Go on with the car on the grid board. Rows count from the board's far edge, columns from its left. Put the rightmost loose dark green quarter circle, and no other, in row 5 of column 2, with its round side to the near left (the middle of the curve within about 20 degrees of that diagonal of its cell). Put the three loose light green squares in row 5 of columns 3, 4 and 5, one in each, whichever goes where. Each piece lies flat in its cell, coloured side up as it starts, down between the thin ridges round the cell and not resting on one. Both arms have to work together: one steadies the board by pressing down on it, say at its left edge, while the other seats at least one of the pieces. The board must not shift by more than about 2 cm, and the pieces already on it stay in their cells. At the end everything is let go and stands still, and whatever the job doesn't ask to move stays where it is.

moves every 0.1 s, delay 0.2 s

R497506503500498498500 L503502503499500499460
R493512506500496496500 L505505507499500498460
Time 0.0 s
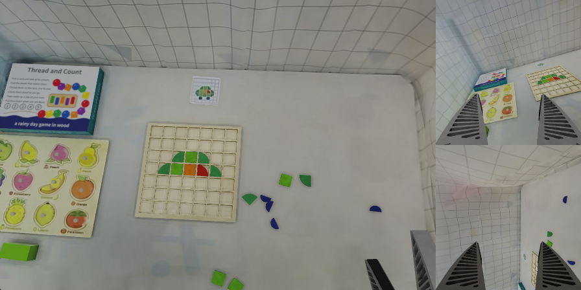C576 R558612244499536593498593464119e526614093 L431629226500536593595528489119e400579068

R487521512500491492500e539513494 L510507513499500497460
R483528517501488489500e551517497 L513510516498500496460
R476535524501485486500 L515512521497501496460
R471539528500483484500 L516514524497501495460
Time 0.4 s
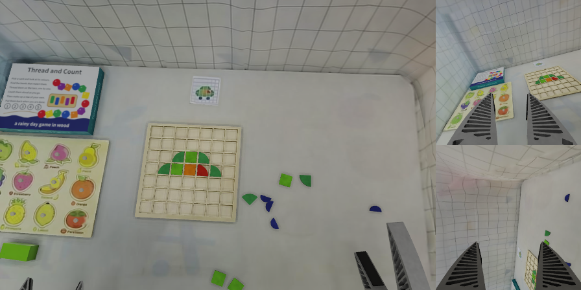C576 R554618247494536593508593465119e533617093 L434632229501538592596524489055e400586072

R468537531500482483494 L516515526498500495472
R466534533501482483494 L516515526498500495492
R462529535501482483491 L515515525498500495500
R462527537500482482494 L515516525497500495500
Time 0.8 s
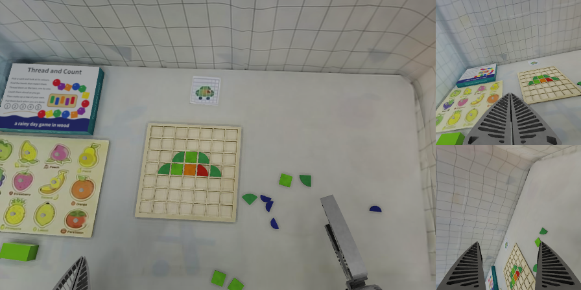C576 R542634258480539590535588469115e549624101 L442638237505543590598517487000e401601083

R463522538500482482491 L514517524497500495500
R464519539499482482494 L514517525498500495500
R464514539499483482491 L514520523498500496500
R465510539499483482493 L514521522497500496500
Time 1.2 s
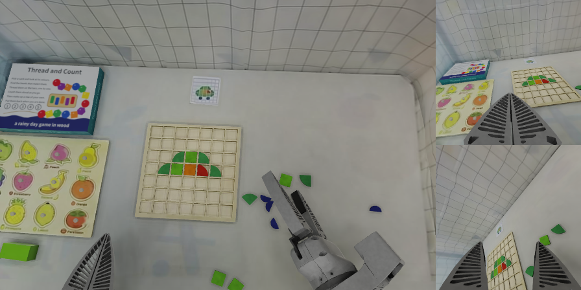C576 R525647271468547582562576481103e559629121 L448646246509546588599509485000e405612095

R467506537499483483490 L512522521497500496500
R468502537499484483494 L511523520498499496500
R470499528498483483491 L510523516499500497500
R472495520498482484494 L506519514500500498500
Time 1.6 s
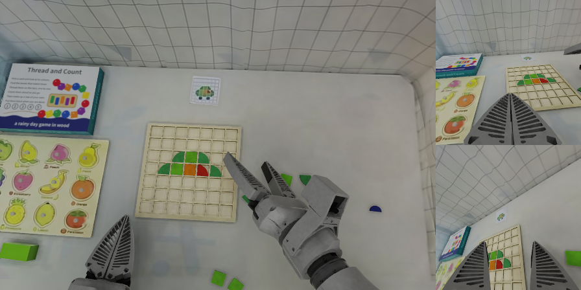C576 R509654283462559571581558496090e563628148 L454656254512549586599503485000e408619105

R476493505499481485491 L503515509
R477493493499481486494 L501511506
R480495481499480487490 L501507504
R482495474499479488493e516478529 L500504502
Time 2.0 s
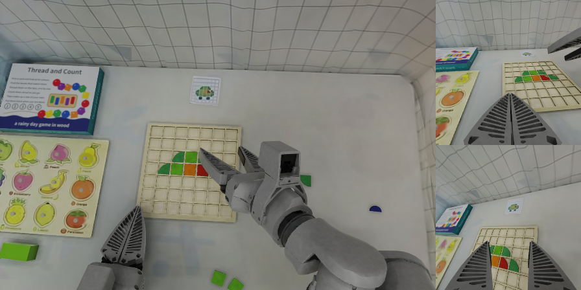C576 R497655286458570558590539517078e563620170 L456663258513550586599500485000e410621109

R486498468499479488491e522478525
R495497470499481487494
R496498465499480488491
R495499461500479489494e516480518
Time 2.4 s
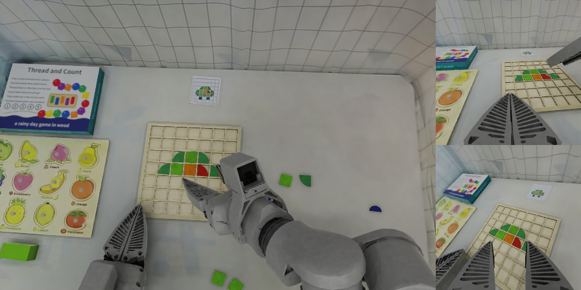C576 R488656272455579542586526544065e567613180 L456665259513550586599500485000e410621109

R498502457500479488491e525476517
R503500460501480488493
R509501462502480488490
R510504458501479488494e525465519
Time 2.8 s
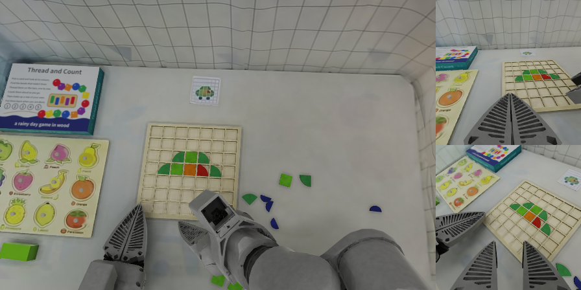C576 R484658253458587526572514568052e573605187 L456665259513549586599500485000e410621109

R513503464501482490500e522465517
R514501473502485491500
R514504478501488492500
R513505478500489493500e508478510
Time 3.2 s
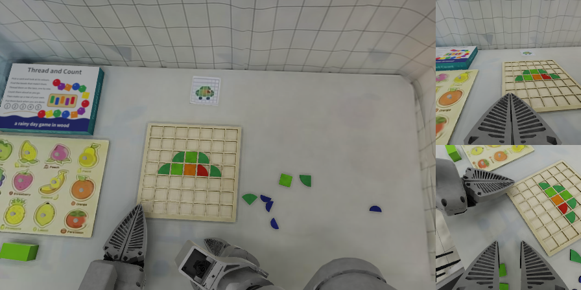C576 R488662234467593515552505585044e581594193 L456665259513549586599500485000e410621109

R512504486501492495500
R508501494502495496500
R506503494501496497500e505486506
R503501497500497499500e506483506
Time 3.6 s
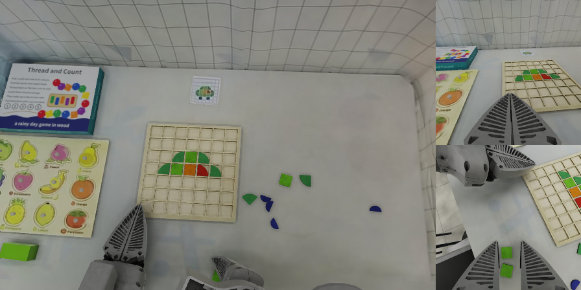C576 R493665225474596511540501592044e584588196 L456665259513549586599500485000e410621109

R501496505
R501497504
hold
hold
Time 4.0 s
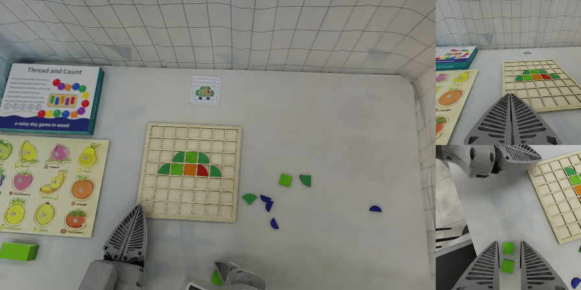C576 R494666224475596510537500593044e585584197 L456665259513549586599500485000e410621109

hold
R501502499500499500495 L500501500499500499508
R501504498500498500495 L501503499
R502507496500498499495e505493501 L501504498
R502509495500498500495e507490501 L502504497
R501504502501499501495 L501503497
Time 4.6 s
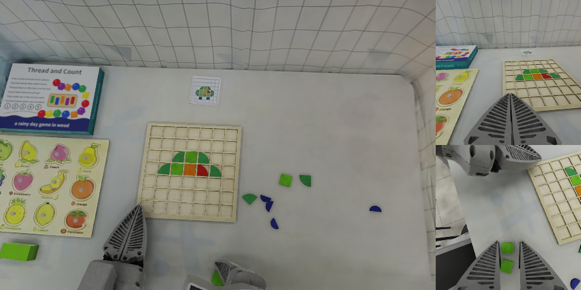C576 R495667223475596509535500594039e586584197 L456665259513550586599500485000e410621109

R501505501501499500495 L501503498
R501505499500499500495 L500503498
R499505497499499500495e504486504 L500504498
R500504497e504481506 L500503498
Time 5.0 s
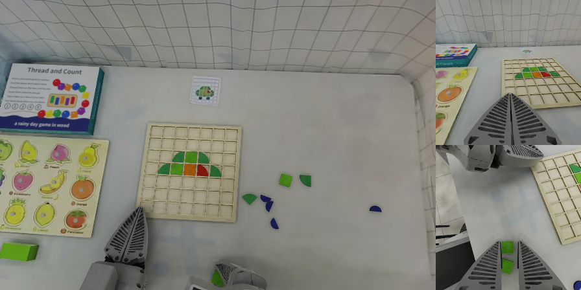C576 R495670223475596510534499594032e587582197 L456667258513550586599499485000e410621108

R498498506 L501503498
R500500500 L500500500
R500500500 L500500500
hold
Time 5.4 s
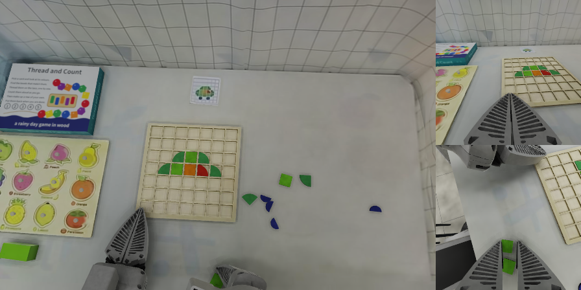C576 R496671222475596509533500594028e588581197 L456668257513550586599499485000e410620107

hold
hold
hold
R500499500500500500495
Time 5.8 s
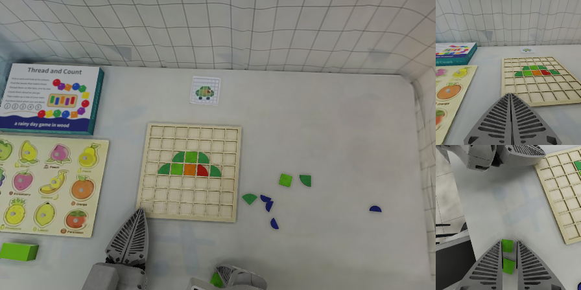C576 R496671222475596509533500594028e588581197 L456668257513550586599499485000e410620107

R500497500500500500495
R500497500500500500495e502484506
R500497501500500500495e503480507
R499493506501500500495
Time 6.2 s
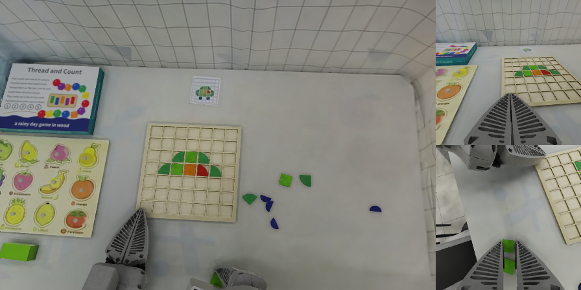C576 R496671221475596508533500594023e588581197 L456668257513550586599499485000e410620107

R499496503501500500495
R500499500500500500495
R500499500500500500495
R500500500500500500495
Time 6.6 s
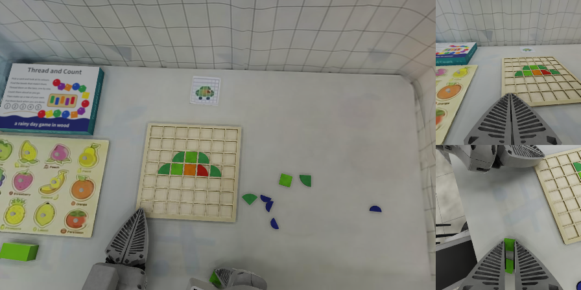C576 R496670222475596509533500594016e589576199 L456668257513550585599499485000e410620107

hold
hold
hold
hold
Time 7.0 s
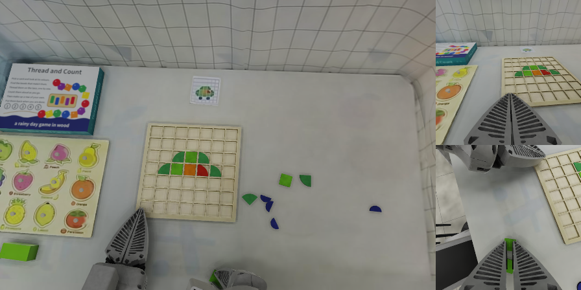C576 R496670222475596509533500594011e589576199 L456668257513550586599499485000e410620107

R499500500500503500517 L500501500
R498500501500507500517 L500502500
R497500503500510500510 L500503499
R497501504500511500500e500491503 L500503499
R498501504501507500500e501489504 L500504499
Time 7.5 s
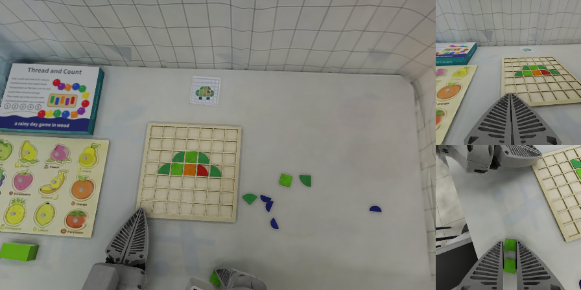C576 R495670222476596510539500592026e589576199 L456668257513550586599499485000e410620107

R498498507502502500500 L500505499
R498499502 L500504499
R499501500 L500504498
R500502500 L500504498
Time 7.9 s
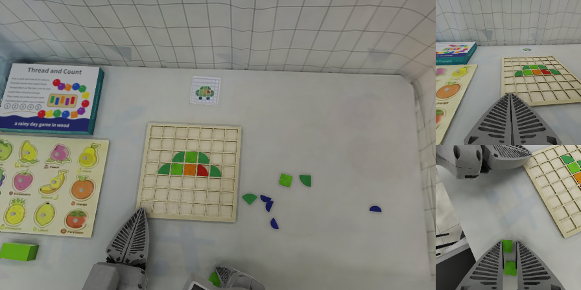C576 R495671223477596512546500589026e589574200 L456669257513550586599499485000e410620107

R500503501 L500504499
R500503501e501495501 L500503499
R500503499e501494501 L500503499
R500501500500500500495 L500503499
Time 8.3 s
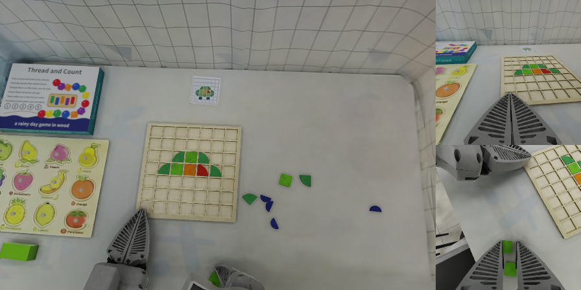C576 R494671223477596512546500589026e589574200 L457669257513550586599499485000e410620107

R500502500500500500495 L500503499
R501502500500500500495 L499503499
R501502501500500500495 L499503499
R501502501500500500495 L500502499
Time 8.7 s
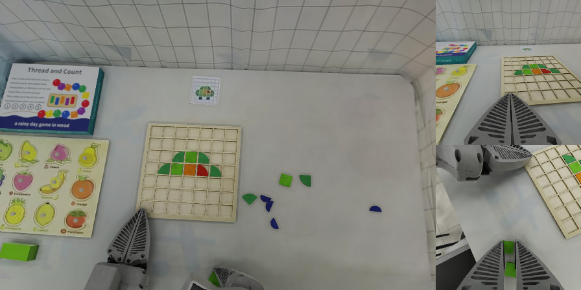C576 R494671223476596512546500589022e589572200 L457669257513550586599499485000e410620107

R502502501500500500495 L500502499
R502502500500500500495 L499502499
R501501499500500500495 L500502499
R501501499500500500495 L500502499
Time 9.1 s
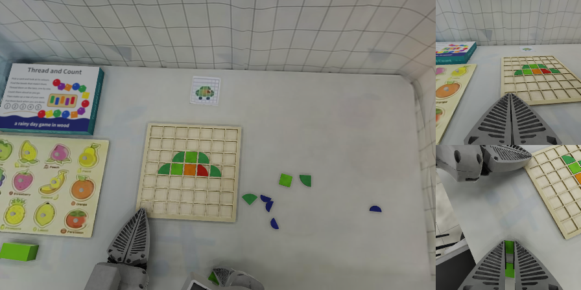C576 R494671223476596512546500589015e589572200 L457669257513550586599499485000e410620107

R500502498 L500502499
R500501498 L500502499
L500502499
R500501498 L500502499
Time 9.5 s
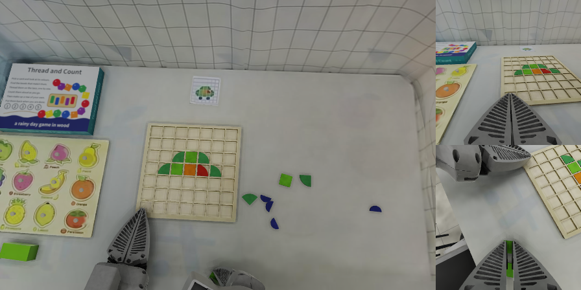C576 R494671223476596513546500589010e589572200 L457669257513550586599499485000e410620107

R500501498 L500502499
R500501498 L500502499
R500501498 L500502499
R500501498 L500502499
R500499498 L500502499
R500497498 L500502499
R500495498500500500518 L500502499
R500494500500500500518 L500502499
R499494501500500500511 L500502499
R499494501 L500502499
R499496502 L500502499
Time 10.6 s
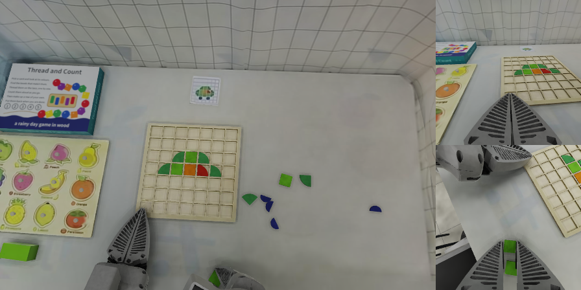C576 R495670222476596512547500589025e589572200 L457669257513550586599499485000e410620107

R499497502 L500502499
R499497502 L500502499
R499497502 L500502499
R499497502 L500502499
R498498501 L500502499
R499498501 L500502499
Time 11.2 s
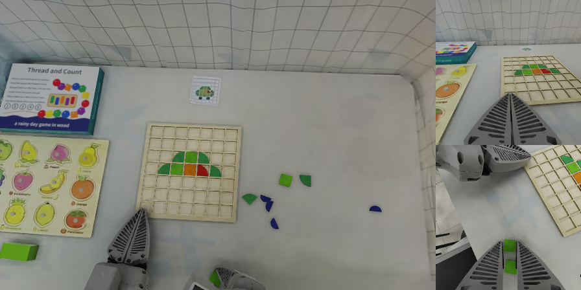C576 R495670222477596512547500589026e589571200 L457669257513550586599499485000e410620107

L500502499
L500502499
L500502499
L500502499
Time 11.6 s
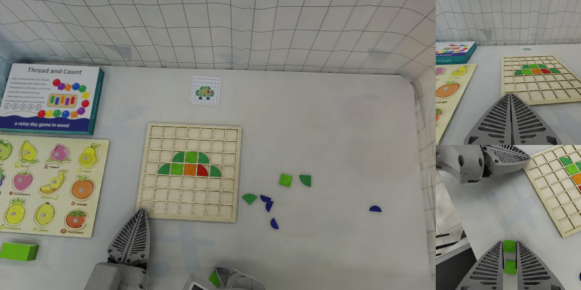C576 R495669223476596512546500589026e589571200 L457669257513550586599499485000e410620107

L500502499
L500502499
L500502499
L500502499
R500501500500502500500 L500502499
R499502500500504500500 L500502499
R499503501500506500500 L500502499
R500505498500507500500 L500502499
R500506497500505500500 L500502499
R501507495499503499500e499495502 L500502499
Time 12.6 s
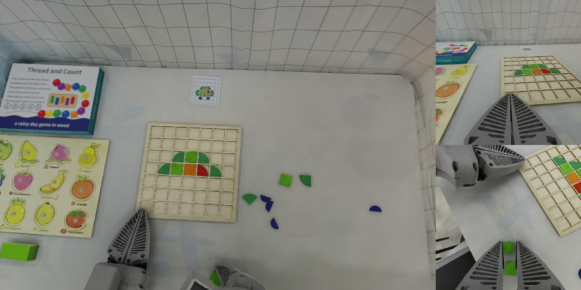C576 R494669224477596515552500586026e589571200 L457669257513550586599499485000e410620107

R501506495e499492503 L500502499
R498500501 L500502499
R500502501 L500502499
R501504499 L500502499
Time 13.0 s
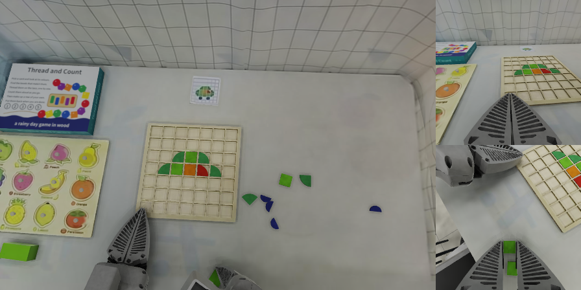C576 R494671223478596515555500584026e589570201 L457669257513550586599499485000e410620107

R501504499 L500502499
R501504499e500493502 L500502499
R501505499e500492502 L500502499
R499501503 L500502499
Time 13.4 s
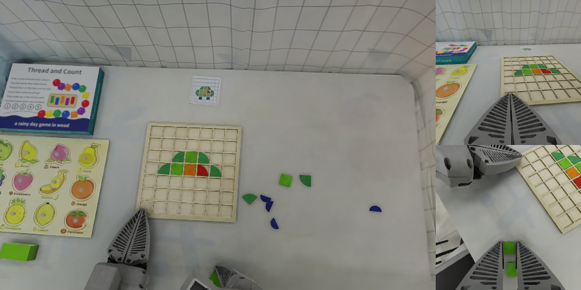C576 R494671223478596514555500583026e589570201 L457669257513550586599499485000e410620107

R500502500500500500495 L500502499
R501503499500500500495 L500502499
R501503499500500500495 L500502499
R502503498499500500495 L500502499
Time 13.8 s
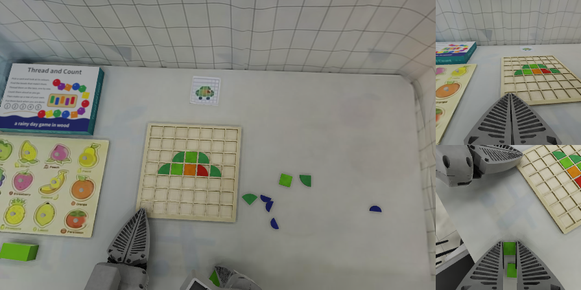C576 R494671223478596515555500584023e589568201 L457669257513550586599499485000e410620107

R501502498500500500495 L500502499
R501502499500500500495 L500502499
R501502499500500500495e500496501 L500502499
R501502499500500500495e500496501 L500502499
